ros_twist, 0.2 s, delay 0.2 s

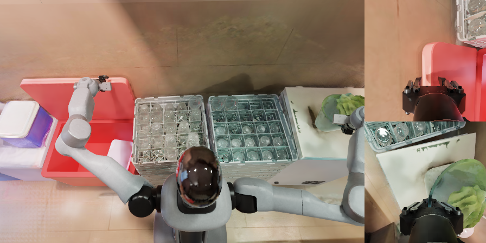R 328 -796 987, 29 -41 -86, 88 -23 41, 9. L 733 492 920, 71 -3 -71, -71 2 -71, 48. Camera -115 50 1942, 47 -1 -88, -4 -100 -1

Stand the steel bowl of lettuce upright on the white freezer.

right_twist: {linear: {x: -0.002, y: -0.001, z: 0.001}, angular: {x: 0.00, y: 0.00, z: 0.00}}
right_gripper: {position: 0.000}
left_twist: {linear: {x: 0.000, y: 0.000, z: 0.000}, angular: {x: 0.00, y: 0.00, z: 0.00}}
left_gripper: {position: 0.049}
